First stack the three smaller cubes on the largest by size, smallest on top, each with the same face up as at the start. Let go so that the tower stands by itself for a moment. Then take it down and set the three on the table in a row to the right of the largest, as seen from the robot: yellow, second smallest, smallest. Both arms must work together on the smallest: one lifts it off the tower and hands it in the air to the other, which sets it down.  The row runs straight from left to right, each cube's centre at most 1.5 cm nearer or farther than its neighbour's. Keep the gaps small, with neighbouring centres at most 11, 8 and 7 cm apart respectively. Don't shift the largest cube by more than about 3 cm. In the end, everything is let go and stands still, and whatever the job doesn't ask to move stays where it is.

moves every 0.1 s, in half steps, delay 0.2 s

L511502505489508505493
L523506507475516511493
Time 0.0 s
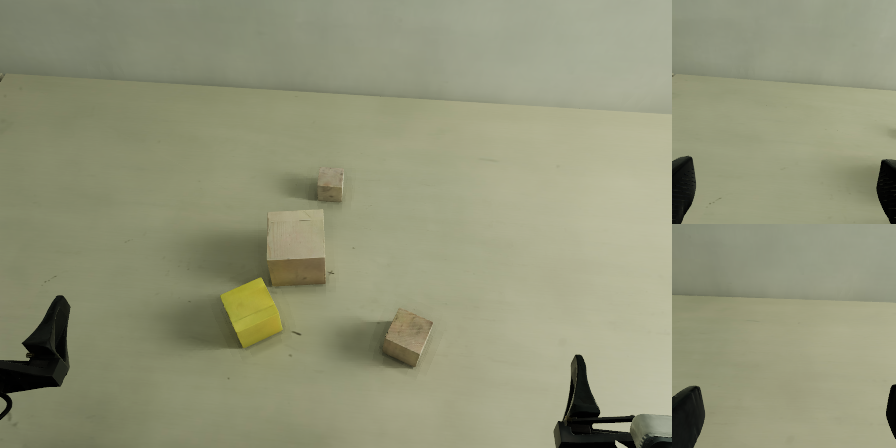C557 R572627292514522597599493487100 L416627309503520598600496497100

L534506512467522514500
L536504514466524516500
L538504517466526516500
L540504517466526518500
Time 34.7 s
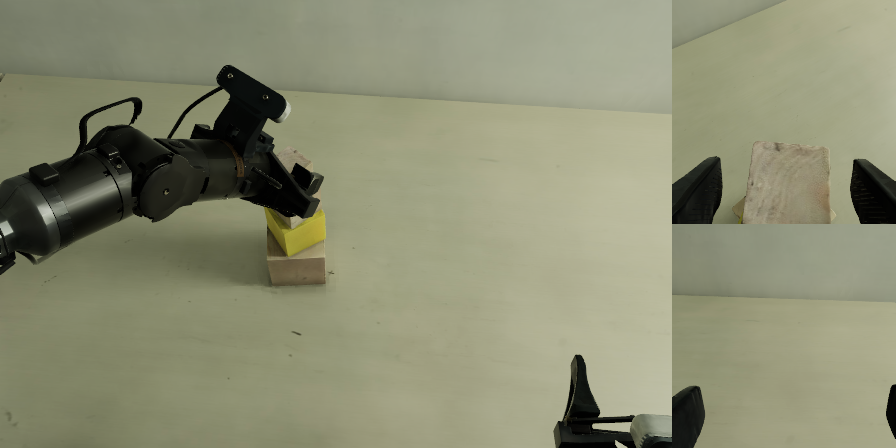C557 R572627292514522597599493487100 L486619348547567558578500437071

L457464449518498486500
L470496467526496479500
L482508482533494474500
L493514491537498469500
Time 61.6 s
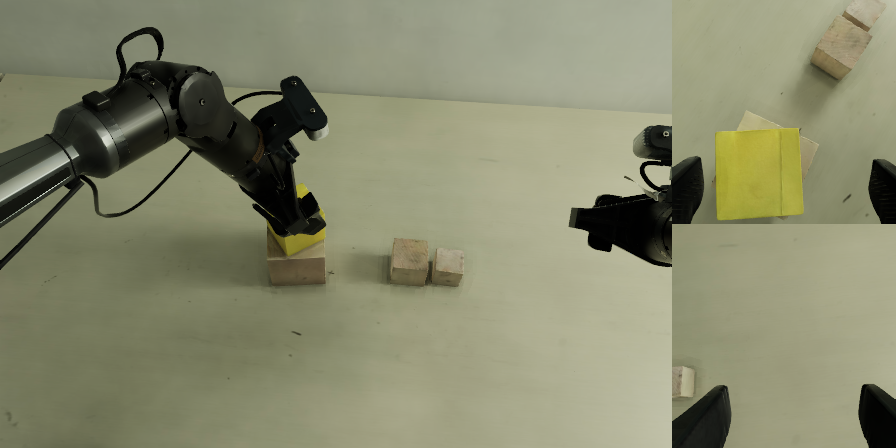C557 R579623329511580559598501481071 L489632345539590519546498411091

L470506506494494513500
L473506507496494513500
L475510507495494511500
L479508507495494509500
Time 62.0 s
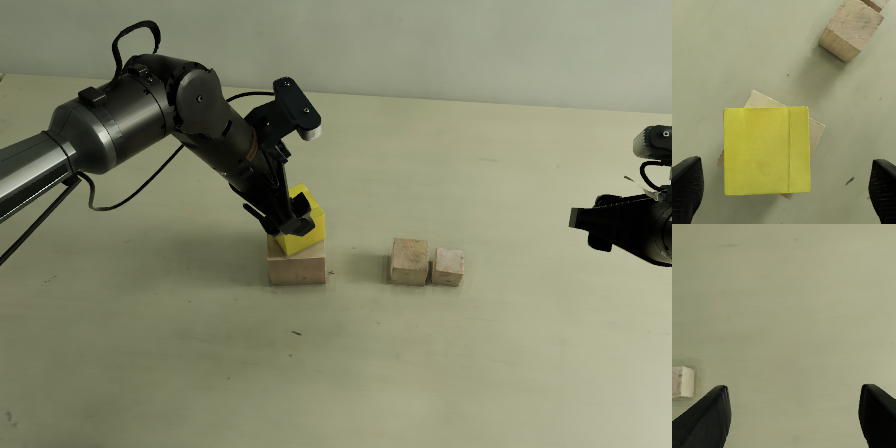C557 R579623329511580559598501481071 L485632345534592517548499412091

L485506506497496506500
L487504506
L489504505
L489504505
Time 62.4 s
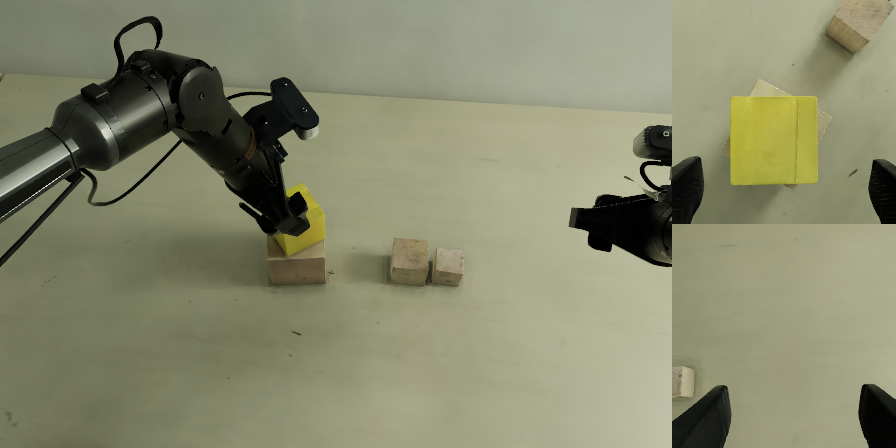C557 R579623329511580559598501481071 L484633345532593516550499413091

L489504505
L491502505
L494502503
hold
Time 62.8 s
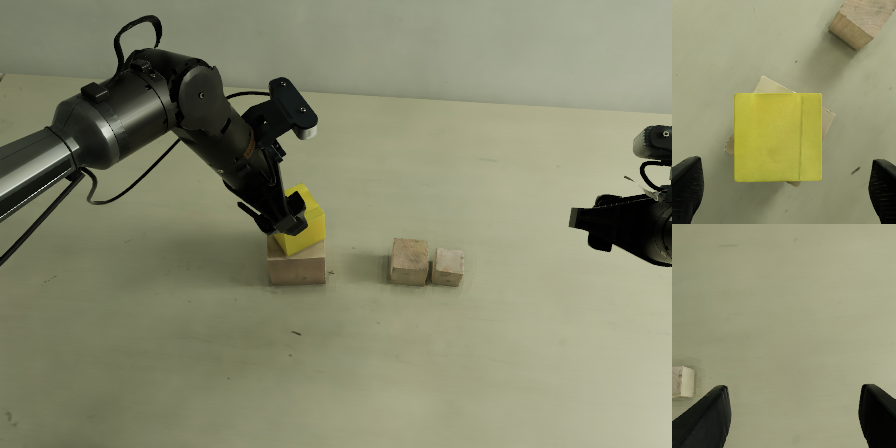C557 R579623329511580559598501481071 L483633346530594516550499413091

hold
hold
L507518507497498504500
L514536514493496511500
L518552514493496511500
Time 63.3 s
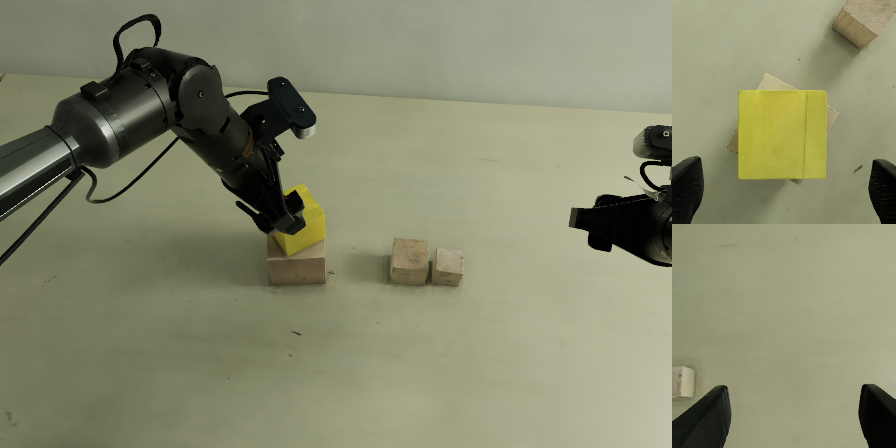C557 R579623329511580559598501481071 L483633346529594516551499414091

L519562510495498509500
L521556505
L523548507
L519536508
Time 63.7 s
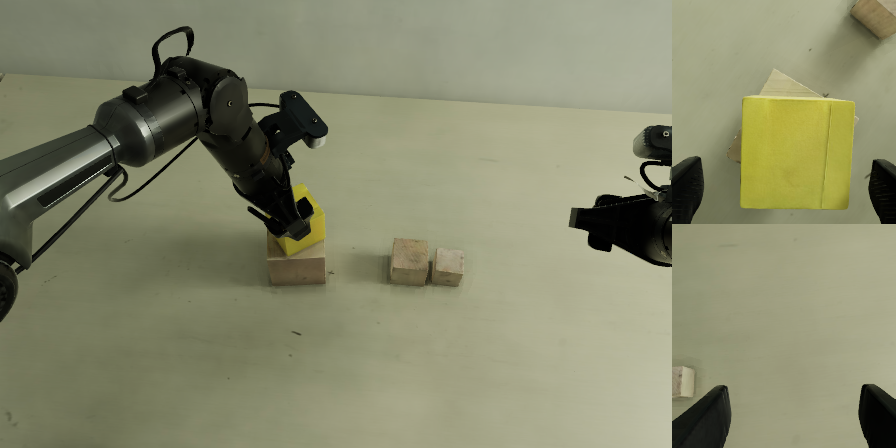C557 R579623329511580559598501481071 L484643349523597512553498415091

L517528504
L512516501502502498460
L510508499502502498460
L510504497502502498460
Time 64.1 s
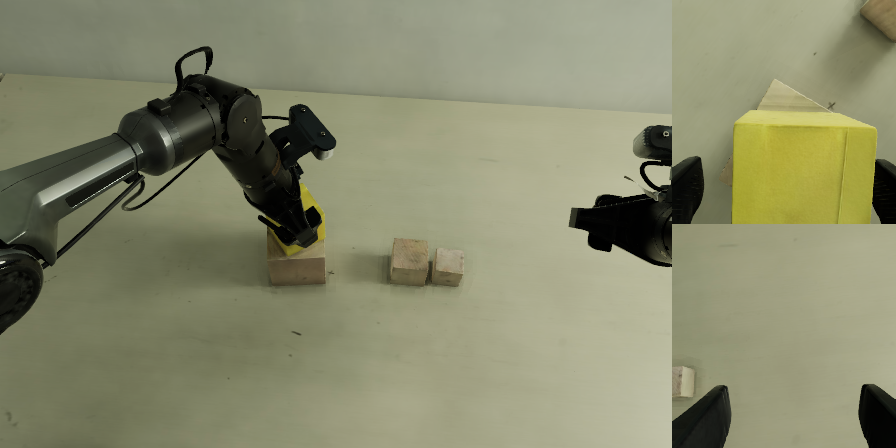C557 R579623329511580559598501481071 L485648350523597513553499415077

L510502497502502498460
L510502497502502498460
L510502497502502498460
L510478499503504496490
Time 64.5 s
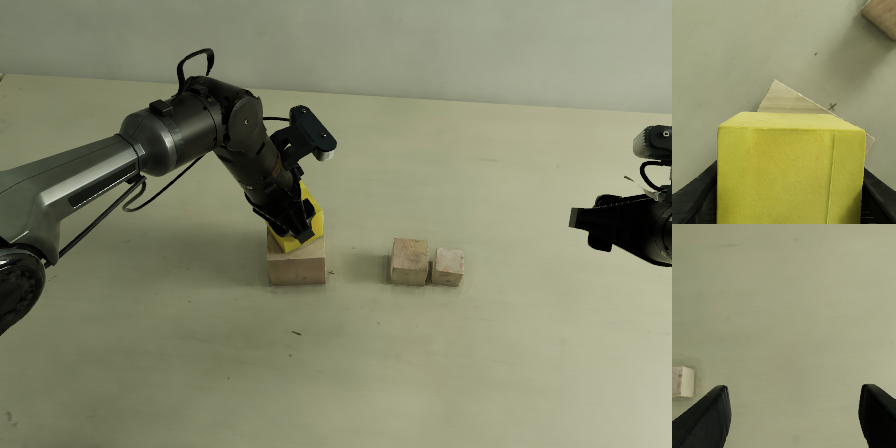C557 R579623329511580559598501481071 L486648350523596513553499415059

L512454499503504494490
L522418501508514485490
L531386502513524476490
L542374499514532470490
